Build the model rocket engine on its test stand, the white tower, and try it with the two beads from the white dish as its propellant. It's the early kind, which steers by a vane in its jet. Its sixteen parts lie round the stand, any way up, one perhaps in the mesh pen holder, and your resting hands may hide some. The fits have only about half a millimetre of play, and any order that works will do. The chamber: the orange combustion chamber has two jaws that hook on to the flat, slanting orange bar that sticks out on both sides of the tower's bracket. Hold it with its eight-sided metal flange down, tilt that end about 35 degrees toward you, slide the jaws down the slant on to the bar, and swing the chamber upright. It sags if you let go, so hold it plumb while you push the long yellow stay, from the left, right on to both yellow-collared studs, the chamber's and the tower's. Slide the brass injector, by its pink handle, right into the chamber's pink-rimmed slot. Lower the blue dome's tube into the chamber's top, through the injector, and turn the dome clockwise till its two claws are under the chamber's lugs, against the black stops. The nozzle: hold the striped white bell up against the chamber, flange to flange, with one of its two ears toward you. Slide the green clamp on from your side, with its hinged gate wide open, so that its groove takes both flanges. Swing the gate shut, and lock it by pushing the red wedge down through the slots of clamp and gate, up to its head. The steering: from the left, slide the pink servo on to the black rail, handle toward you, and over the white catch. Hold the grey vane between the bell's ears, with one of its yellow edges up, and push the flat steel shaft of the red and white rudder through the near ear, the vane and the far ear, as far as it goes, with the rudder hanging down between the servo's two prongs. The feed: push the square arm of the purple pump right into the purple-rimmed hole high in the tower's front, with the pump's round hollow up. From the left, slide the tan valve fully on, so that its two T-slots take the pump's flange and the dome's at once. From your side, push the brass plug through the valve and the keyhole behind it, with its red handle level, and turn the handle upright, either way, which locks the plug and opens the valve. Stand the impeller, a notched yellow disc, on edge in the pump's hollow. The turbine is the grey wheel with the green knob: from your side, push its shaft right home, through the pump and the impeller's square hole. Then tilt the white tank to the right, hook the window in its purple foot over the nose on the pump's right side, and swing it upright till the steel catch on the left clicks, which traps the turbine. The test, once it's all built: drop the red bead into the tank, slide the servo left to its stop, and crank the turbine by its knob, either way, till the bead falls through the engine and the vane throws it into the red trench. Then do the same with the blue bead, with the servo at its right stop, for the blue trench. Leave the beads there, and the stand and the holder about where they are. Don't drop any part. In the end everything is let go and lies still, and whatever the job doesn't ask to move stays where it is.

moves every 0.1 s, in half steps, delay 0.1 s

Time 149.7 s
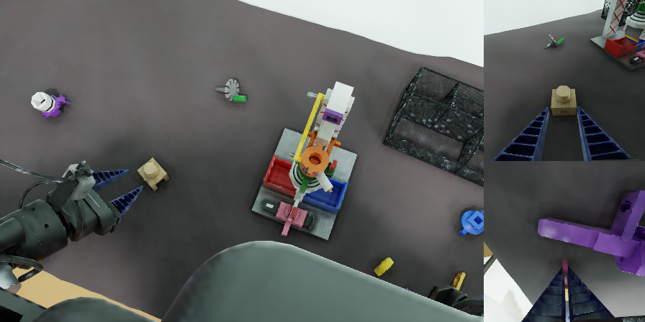C571 R589721256512598518414502551006e565653175 L449708309567543560567500425041e378622236

hold
hold
R500486498
R500472498
R500454502502500501494
R500444502504498501494
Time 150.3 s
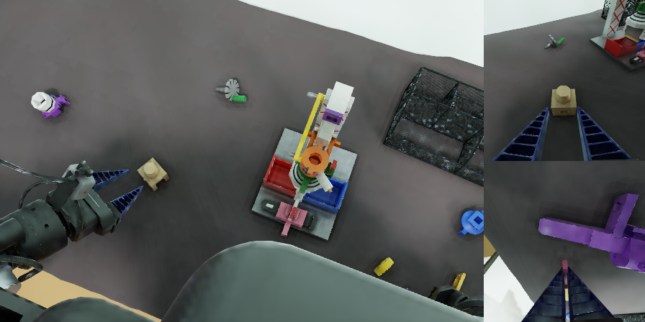C571 R588718255511598517414501550006e565652174 L449708309567543560567500425041e378622236

R468442510513490503494
R432444517520482507494
R403450525523482517494
R388454531521482526494
R385458533521484532494
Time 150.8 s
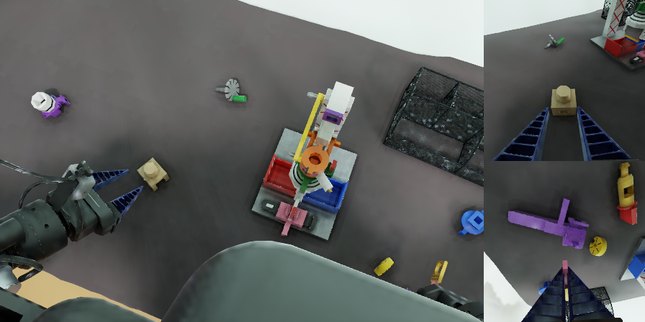C571 R569703260496594534409482537006e562651170 L449708309567543560567500425041e378622236

R387460535520486536494
R388462537517488541494
R389464541516490546494
R392466544515492552494
R394468546517494558494
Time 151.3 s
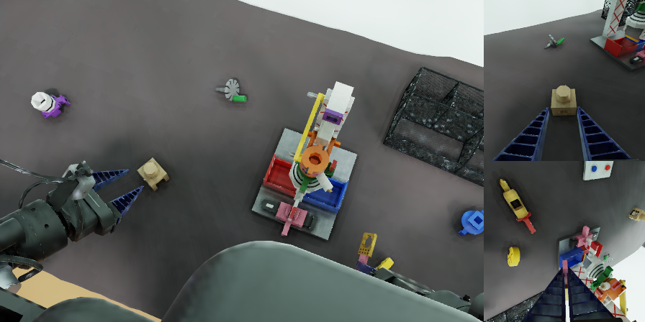C571 R541694269459580545419446523006e557653171 L449708309567543560567500425041e378622236

R409472548515496560494e500506516
R421476547514498563494e510506522
R440484540513498559494
R452486539510500557494
R474492536508502549494e505510536
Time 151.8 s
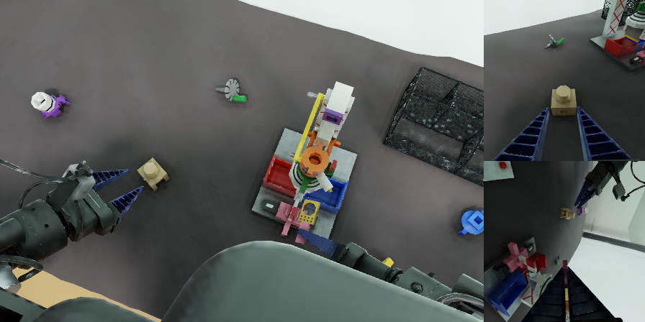C571 R517685282421532552466406507006e555656178 L449708309567543560567500425041e378622236

R489496532509504543494e515506533
R499504521506502532494
R501502518504502526494
R506498517503502522494
R510500514502502518494e522500523
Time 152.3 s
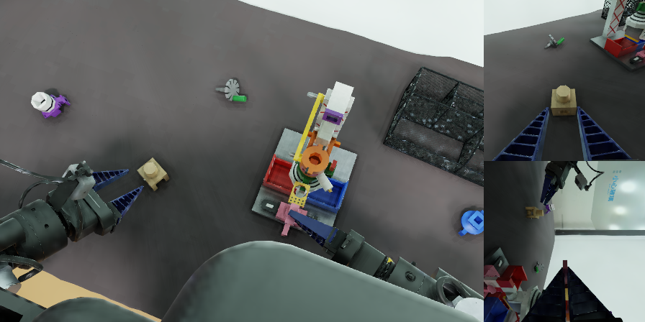C571 R515684288417506555494400501006e554658186 L449708309567543560567500425041e378622236

R512500514503502512494e532496519
R509508512501498504494
R504502509
R503498503
hold
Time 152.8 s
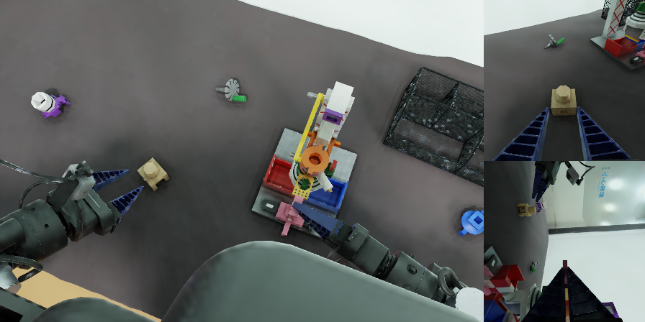C571 R517685291417499555501400500006e558658191 L449708309567543560567500425041e378622236

hold
R505498505500504502495
R506500509500506502494
R504500507
R506500507e518496499
R506500507e523494502
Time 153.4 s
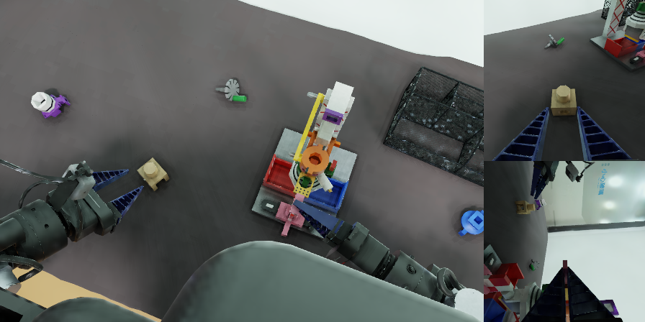C571 R517685292418498557502400499006e557658191 L449708309567543560567500425041e378622236

R503502505
R501500506
R503500505
hold
hold
